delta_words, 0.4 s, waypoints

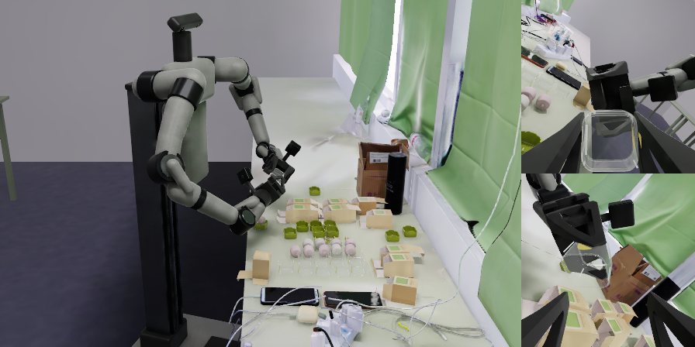R 46 674 1753, 42 -16 90, 63 -67 -41, 65. L 59 663 1815, -4 -13 -99, -82 -57 11, 40. Base. Camera 844, 0 34 94, 100 0 0

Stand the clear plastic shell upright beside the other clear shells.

R right 2 up 2 away 8 tipaway 1 ccw 1 tipright 3 open 1 L right 6 up 4 away 4 tipnear 6 ccw 4 tipleft 6 close 7 B500500500
